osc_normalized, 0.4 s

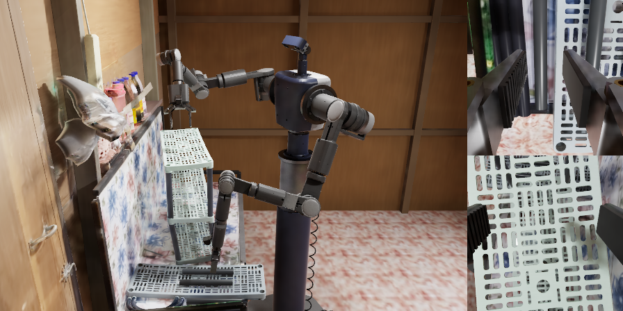R 565 -46 590, 8 45 -89, 97 -23 -3, 75. L 564 411 167, 14 -4 -99, -34 -94 -1, 29. Camera 943 1676 1097, -32 -88 -34, -94 34 0

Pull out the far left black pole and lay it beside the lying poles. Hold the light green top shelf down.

[0.000, 0.000, 0.000, 0.000, 0.000, 0.000, -1.00, 0.000, -0.002, 0.005, -0.002, -0.006, -0.001, 0.18]
